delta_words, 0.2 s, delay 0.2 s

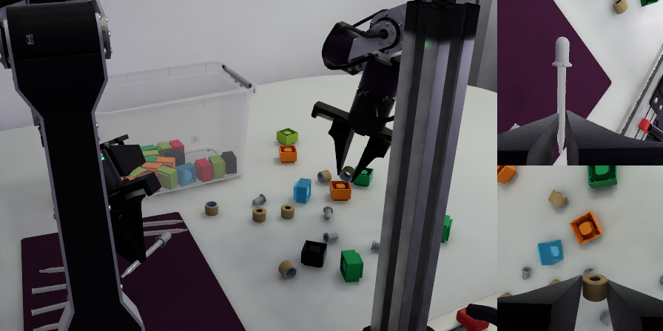R 159 439 835, -20 97 10, 88 22 -43, 20. L -140 436 604, 43 87 -22, 79 -48 -37, 5. Camera 518, 0 46 89, 100 0 0

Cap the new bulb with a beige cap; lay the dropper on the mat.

R left 56 up 1 near 35 tipaway 3 ccw 1 tipleft 7 close 20 L left 1 away 2 tipaway 0 close 5
